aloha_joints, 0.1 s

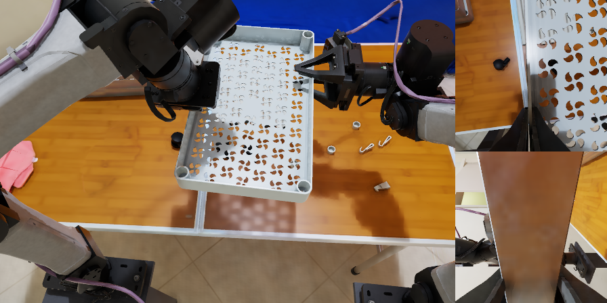R joints 14 94 51 43 -76 89, 323 -63 282, 0 100 0, 0 0 -100, 33. L joints -45 88 97 -79 -15 -39, 262 112 285, 41 -5 -91, -5 -100 3, 3. Camera -73 2 704, 49 9 -87, 10 -99 -5
[-0.780, 1.541, 1.700, -1.382, -0.258, -0.686, 0.03, 0.237, 1.644, 0.885, 0.748, -1.335, 1.557, 0.37]

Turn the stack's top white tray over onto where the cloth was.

[-0.781, 1.555, 1.710, -1.388, -0.250, -0.718, 0.00, 0.236, 1.640, 0.885, 0.754, -1.339, 1.574, 0.00]
